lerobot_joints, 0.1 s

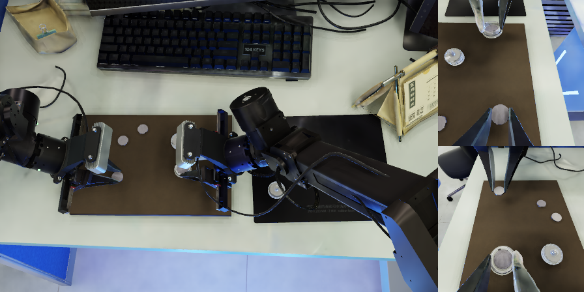R joints 37 115 70 -3 -41 -38, 310 76 76, -2 83 -56, 100 1 -1, 24. L joints 6 106 63 -56 48 99, 297 208 68, -3 -75 -66, -100 1 3, 18. Camera 23 -9 861, 38 4 -92, 3 -100 -3
{"right_j1.pos": 37.4, "right_j2.pos": 115.2, "right_j3.pos": 70.3, "right_j4.pos": -2.9, "right_j5.pos": -40.7, "right_j6.pos": -38.2, "right_grip.pos": 27, "left_j1.pos": 6.0, "left_j2.pos": 105.8, "left_j3.pos": 63.4, "left_j4.pos": -55.7, "left_j5.pos": 48.0, "left_j6.pos": 99.4, "left_grip.pos": 21}

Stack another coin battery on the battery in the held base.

{"right_j1.pos": 37.4, "right_j2.pos": 115.2, "right_j3.pos": 70.3, "right_j4.pos": -2.9, "right_j5.pos": -40.7, "right_j6.pos": -38.2, "right_grip.pos": 15, "left_j1.pos": 0.1, "left_j2.pos": 102.1, "left_j3.pos": 62.9, "left_j4.pos": -49.7, "left_j5.pos": 54.2, "left_j6.pos": 88.6, "left_grip.pos": 13}
